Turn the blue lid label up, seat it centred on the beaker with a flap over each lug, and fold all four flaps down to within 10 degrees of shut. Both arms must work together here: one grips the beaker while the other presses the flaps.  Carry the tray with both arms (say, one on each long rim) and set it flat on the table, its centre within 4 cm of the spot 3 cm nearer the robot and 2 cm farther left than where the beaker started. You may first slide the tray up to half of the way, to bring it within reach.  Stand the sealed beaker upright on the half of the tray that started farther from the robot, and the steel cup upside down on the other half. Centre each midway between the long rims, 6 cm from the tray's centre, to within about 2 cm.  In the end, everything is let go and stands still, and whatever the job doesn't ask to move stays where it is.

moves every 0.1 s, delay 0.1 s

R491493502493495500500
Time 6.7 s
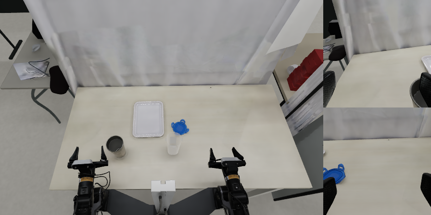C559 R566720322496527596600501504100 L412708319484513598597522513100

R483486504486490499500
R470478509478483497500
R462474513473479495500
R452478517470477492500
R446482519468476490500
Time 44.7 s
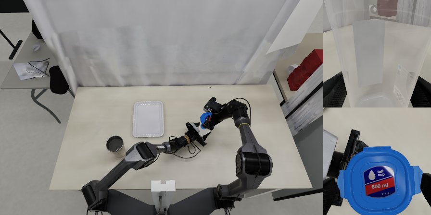C559 R555725364469592526564500577099 L558753365581517555556500417069

R500527502
R500519502
R501511501
R501504501
hold
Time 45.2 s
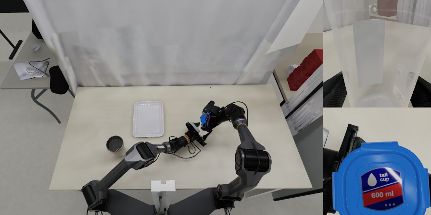C559 R555732364468591525564501577099 L558753365581517555556500417069

hold
hold
R500500501501500500479
R500500501500500500479
R500500500500500500489
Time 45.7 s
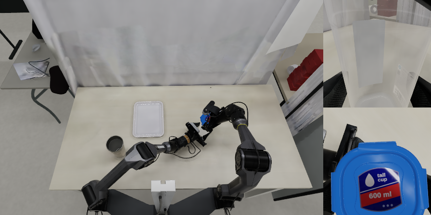C559 R555732364468591526564500577090 L558753364581517555556500417069

R499500500500500500489
R499500500500500500489
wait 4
R500500500500500500514 L500500500500500500532
R500500500500500500511 L500500500500500500532
R500500500500500500507 L500500500500500501522
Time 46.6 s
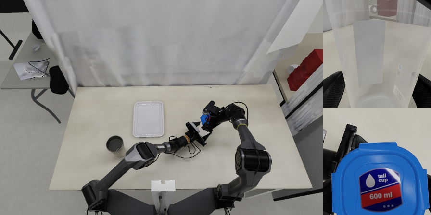C559 R555732364468591526564500577095 L558753365581517555556500417086

hold
hold
hold
hold
R500484500 L487495492
R500468500 L474490483
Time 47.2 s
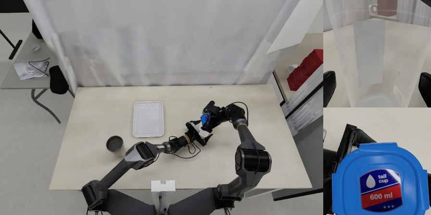C559 R555732364468591526564500577099 L557753364581518555556500417099

R492459515498503503500 L454484479498498501500
R484457528496506506500 L441478480497496501500
R469477541491512508500 L432484500491490505500
R458500547487515510500 L428492522485484509500
R448519542483518510500 L423502531479480513500
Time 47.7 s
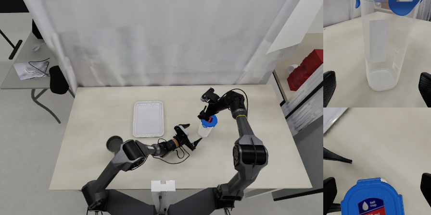C559 R548720375464590525571508570099 L538746357577527558560498420099

R444528535482519509500 L419511528475478514500
R440534522481520507460 L417516519473478514460
R438537513480520505460 L417519513472479514460
R438539502481520502460 L417520508471478513460
R440541494481520499464 L417520504470478512463
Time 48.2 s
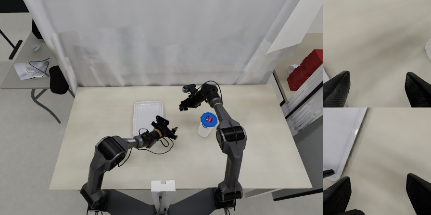C559 R521736386461591510586533539052 L501748367547563562584489447053

R443542486482521497477 L417520500467477511476
R445541483484521495492 L417519498464477510491
R455535483487518495500 L423515501462479507500
R463528485490515495500 L430508506461480503500
R480515493495510497500 L439503517463486498500
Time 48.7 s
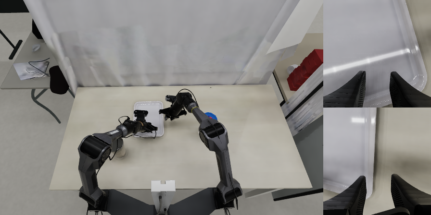C559 R500753377467594497594533509029 L470753369523589538597483481029

R492504500500505498500 L444504523464490495500
R499498504 L453504522470496492500
R502496505 L460502518475499490500
R502496504 L478503508485501493500
R502496503 L492503500491502496500
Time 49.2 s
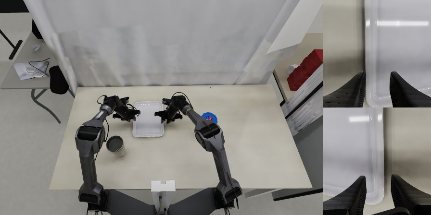C559 R496757375469595496595531502029 L447752379529596505596471504029

R501496503 L502504495495502498500
R501496502 L504504496497501498500
R500496502 L503505497
R500497502 L503505498
R500497501 L502504498
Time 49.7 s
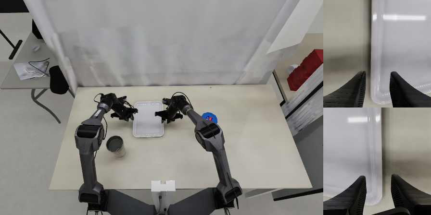C559 R497756376470595496595530503029 L446753379531595500595469504029

L501502498
hold
hold
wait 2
R495513500499501500500 L504512500500501500500
R491525500499503500500 L508525501500502500500
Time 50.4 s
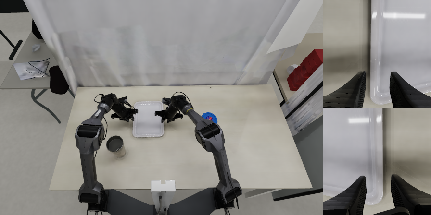C559 R497756376469595497595531503029 L446754379532595499595468504029

R490531500 L510530501
R490534498 L510530501
R491530495 L508524501
R493527494 L506520501
R496519494 L503513501
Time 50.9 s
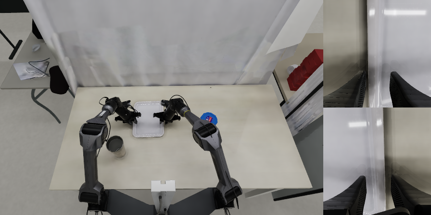C559 R494764378470595500595530501029 L450763378532595497595468503029

R497514494 L501508501
R498510494 L500504500
R498509494 L500503500
R498509494 L500503500
R498509494 L500502501
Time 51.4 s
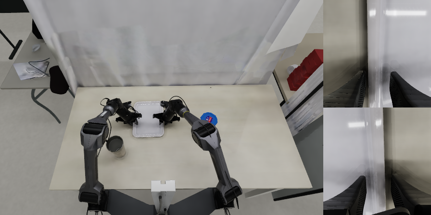C559 R493766378470595500595530501029 L450765378532595497595468503029

R499507494498500500491 L500501501501500501491
R499505495499500500491 L500501500501500501491
R499505496 L500501500500500500495
R500504497
R500504497
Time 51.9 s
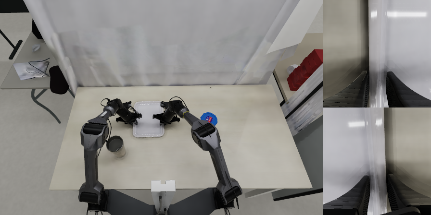C559 R493767377469595499595531500020 L450766379532595498595468503020

R500504497
R500503497499499499480 L500500499500500500481
R500503497499499499480 L500500499500500500481
R498503497499499500486 L502500499499501500488
R498503497499500500486 L502500499500501500488
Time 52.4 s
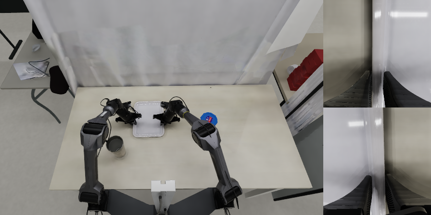C559 R494767377469595499595531501015 L450766379531595498595469503013

R498502497499500500486 L503499499500500500488
R499502497 L502500500
R499503497 L502500499
R499502498 L502500499
R499502498 L502500499
R499502498 L502500499
R499502498 L502500499
R499502497 L502500499
R499502497 L502500499
R499496499 L501494499
R500489500 L500489500
R503483496 L503482497
R505477494 L506476493
R511478487 L513477486
R517481482 L518480482
R523486476 L524485476
R527490472 L528489472
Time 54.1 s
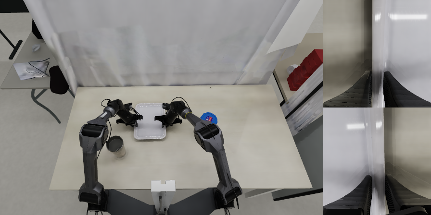C559 R497763370470595496595530500015 L453762372531595495595469504013

R530491468 L531490468504500499490
R532492465503500500490 L533491464504500499490
R532492461503500500490 L533491460504500499490
R531492458504500501490 L533491458505500499490
R530493456504500501490 L531491456505500499490
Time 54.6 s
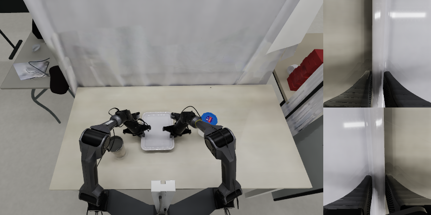C559 R510762353470595495595530500015 L466761354530595494595470504013

R528493456504500501490 L529492455505500499490
R525493457504500501490 L526492456505500499490
R523494458504500501490 L524493458504500499490
R519494462503500501490 L520494462504500499490
R516495465503500501490 L517494465504500499490
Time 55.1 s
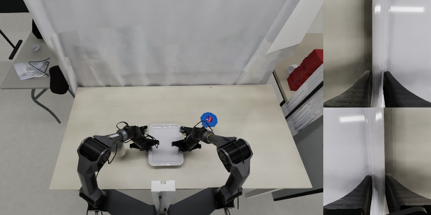C559 R521762331470595496595530500015 L477760333530595495595470503013

R512499471503500500490 L513499471504500499490
R509504476503500500490 L510504477504500499490
R506510486503500500490 L507510486504500499490
R505513492503500501490 L505513493504500498490
R503512500504500501490 L504511500504500498490
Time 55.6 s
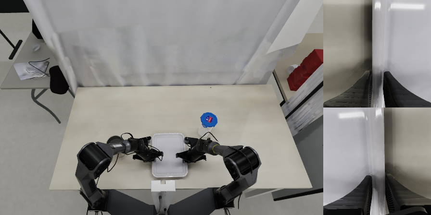C559 R525764318470595496595530500015 L481763320529595495596471504013

R502510504503500501490 L503510504504501499490
R501506505 L502505505
R501503504 L502502503
R501502503 L502501503
R501502503 L502501503
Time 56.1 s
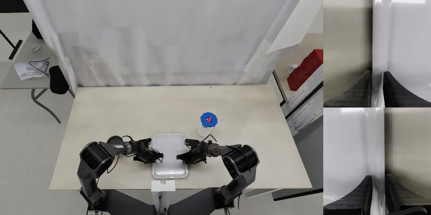C559 R526767318468595499595532502015 L482766320530595498595470503013

R501502502 L502501503
R501502503 L502501503
R501502503 L502501503
R501502503 L502501503
R500500501500501499514 L501499501501500500514
R500498500 L500497500
R500498500 L500497500
R504499500500500499493 L499497502501500500493
R508490500 L493481503502499499500
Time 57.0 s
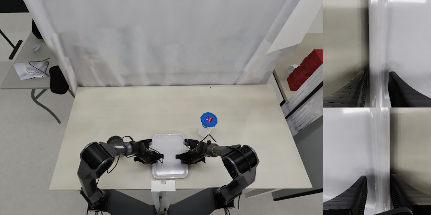C559 R524766318468595499595532500025 L482766319530595498595470502024

R510480501 L488464504
R511472502 L488445510513495494500
R511467504 L489435515524491490500
R508475506 L491430518530488483500
R505484508 L496428520533487477500
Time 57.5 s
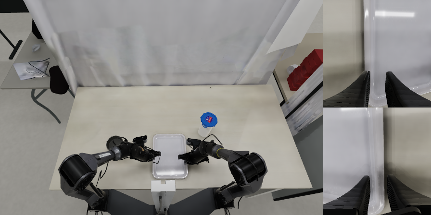C559 R528760316469595497595531501020 L480747320537592515593462501018

R489486517507493504500 L498425520532487473500
R473483526512485507500 L498423520531487470500
R453477535518474511500 L496419519530489467540
R440474539522468513500 L494416518529490466540
R432472538525465514540 L491413516528492465540
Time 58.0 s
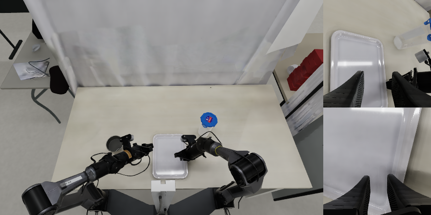C559 R519755321463593500591537522020 L478718327559557557573432492042

R429470536526465515540 L489411513527494464540
R427468532528466515540 L486410510527496466535
R426467528529466515540 L483410508528497467518
R424465523531467514533 L480411508529498470505
R423464518531468515515 L477412508530499472500
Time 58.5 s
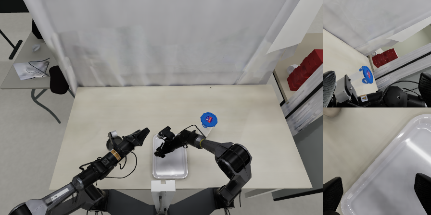C559 R488747330443582504558537573090 L473684332568502574538414467099

R423462513532469515500 L479423505527501478500
R424461509533470516500 L482432503525502482500
R434463505530475514500 L490456501517502490500
R444466503526479513500 L495476500509502495500
R466474505517488508500 L498489500504501498500
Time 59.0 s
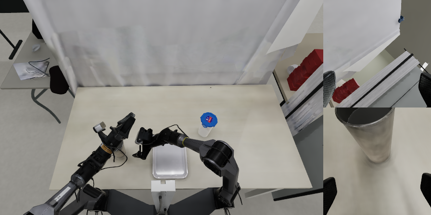C559 R457737330426567503515511598099 L466659334563462568517421441099

R484481507510495505500 L499493501
R495485509506499503500 L499493500
R498487510505500503500 L499493501
R498486510504500503500 L499494500
R499486509504500503500 L499496500
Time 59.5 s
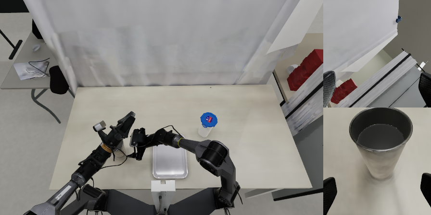C559 R451734329423564504507502600099 L466658334563461567516422439099

R499489508503501502500
R500492505
R501493504
R501494503
R501496502
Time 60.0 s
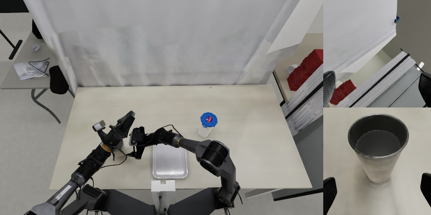C559 R451732330422562505507500600099 L466657334563460567516422439099

R500498501
hold
hold
hold
R488504502
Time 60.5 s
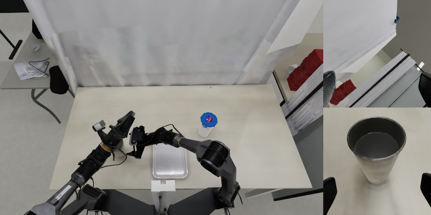C559 R451732331422562505507500600099 L466657334563460567516422439099

R475508505
R462517505
R454527502
R461527499
R470523498
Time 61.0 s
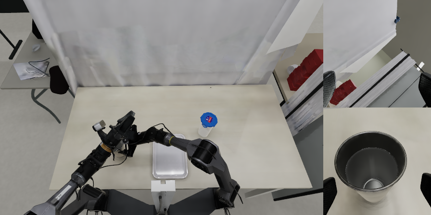C559 R438735333421561506507499600099 L466657334563460567516422439099

R479517498
R482514499
R488511498
R494510497
R498508497
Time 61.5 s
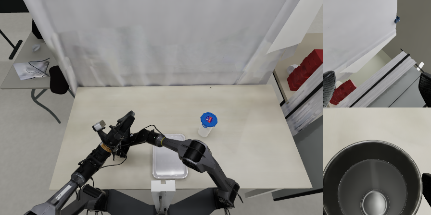C559 R430739334421561506507499600099 L466657334563460567516422439099

R498507497
R498507497
R499508497
R499507497499499499467
R499504497499499500467
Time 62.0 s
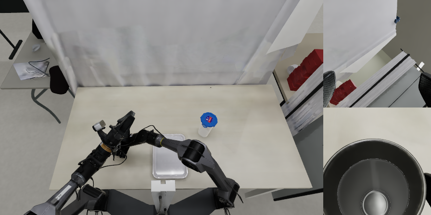C559 R430740333422562505507500600092 L466657334563460567516422439099

R500502498499500500482
R500501499499500500486
R500501499499500500485
R500501499499500500485
R500491499
R500481499
R500472500
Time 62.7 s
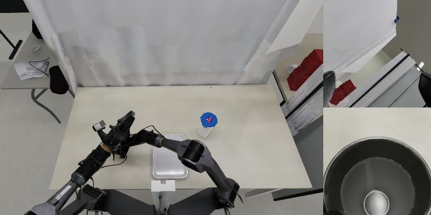C559 R430740333422562505507501600082 L466657334563460567516422439099

R500464500
R499466500
R499473501502500502490
R499482501502500502490
R499486501502500502490
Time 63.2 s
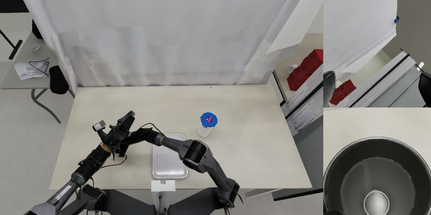C559 R430735333423564504507502600082 L466657334563460567516422439099

R499486500502499502490
R499486501502499502490
R499487501
R499490501
R500495501
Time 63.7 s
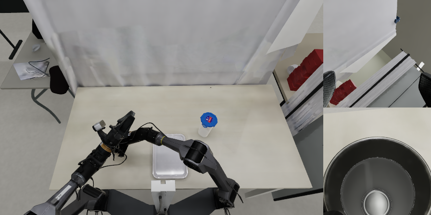C559 R430732333422563504506501600082 L466657334563460567516422439099

hold
hold
hold
R509493512496506502490 L493483501503496502500
R518485524493512504490 L487466503507492505500
R532474538488520507490 L474446500510485507500
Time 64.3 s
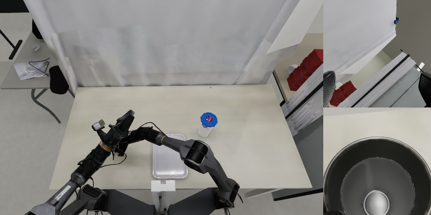C559 R430730334421562505508502600082 L465654335562459567517424438099

R543468550484526509490 L465436496512480509500
R550464552480530512490 L457434490512476509500
R553462549477531514490 L453436486511474508500
R554461540474531516490 L451451484508473507500
R554461533473530518490 L449464484505472506500
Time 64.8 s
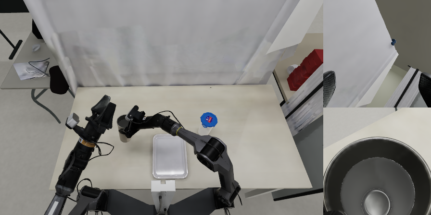C559 R448714353418554521540528587082 L450626331546451574545440433099

R551462522471528520490 L474508501496486504500
R548463515471526521490 L500545518489500501500
R545464507470523523490 L520571526484512498500
R542465503469522524490 L527582526483517496500
R539466497469519526490 L530582516483519494500
